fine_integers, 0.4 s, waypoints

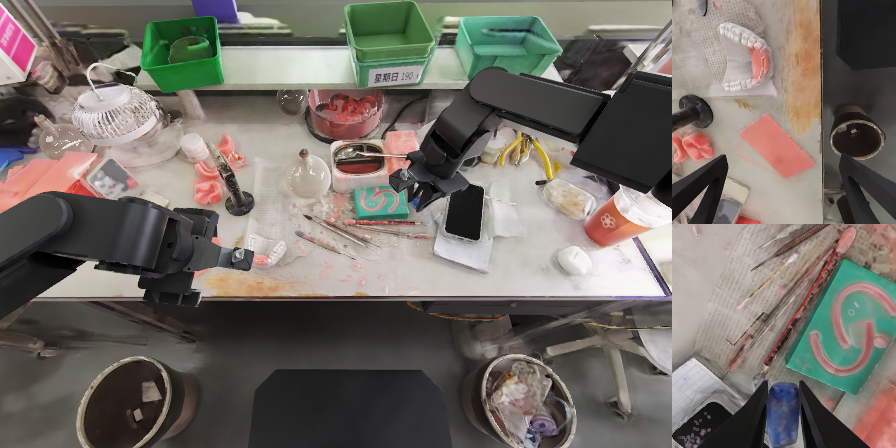R 550 -124 53, -13 22 -97, 86 51 0, 24. L 403 240 107, 25 0 -97, -96 12 -25, 85. Base. Camera 218 25 538, 51 2 -86, 1 -100 -2
55013,-12446,5347,-14380,-25288,-1816,2365,40273,23951,10709,-19488,22060,-2532,8489,0,0,0

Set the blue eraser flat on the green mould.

56745,-12775,5887,-18368,-23071,-2304,1888,40274,23946,10702,-19488,22061,-2534,8578,-1,-1,-6
